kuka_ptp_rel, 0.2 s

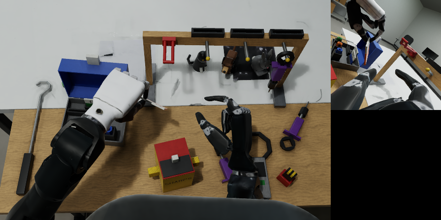R joints -12 2 14 -7 -30 -1 -18, 460 -35 186, 54 84 -5, 69 -40 60, 30, tips 7 104 158, 6 154 174, 0 109 113, -18 110 112, -34 114 112. L joints -37 24 -18 -25 63 10 -53, 478 96 174, 32 -42 -85, 79 -38 48, 3, tips 15 102 165, 16 132 170, 13 100 115, 31 105 113, 47 106 109. Camera 103 25 872, 45 3 -89, 7 -100 0

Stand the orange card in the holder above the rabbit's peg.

R: PTP_REL {A1 -0.04, A2 -0.11, A3 0.14, A4 -0.01, A5 0.11, A6 0.13, A7 -0.14}
R: GRIP(26.8)
L: PTP_REL {A1 -0.02, A2 -3.61, A3 0.01, A4 0.88, A5 3.71, A6 -2.38, A7 0.97}
L: GRIP(0.0)
